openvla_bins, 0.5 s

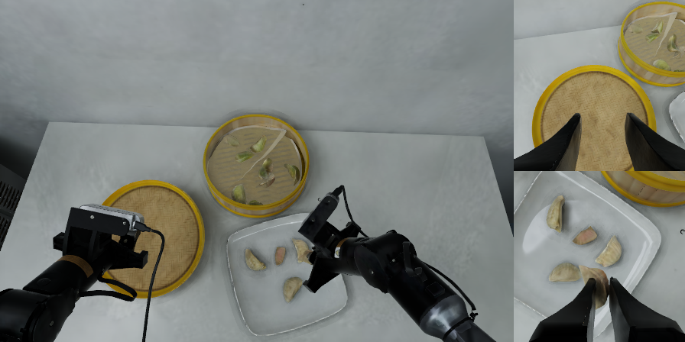R 114 165 646, -25 22 94, 64 -69 33, 13. L -233 101 576, 12 -29 95, 98 20 -7, 39. Camera 777, -1 -43 -90

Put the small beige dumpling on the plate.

139 161 148 124 133 126 23 128 128 128 128 128 128 98
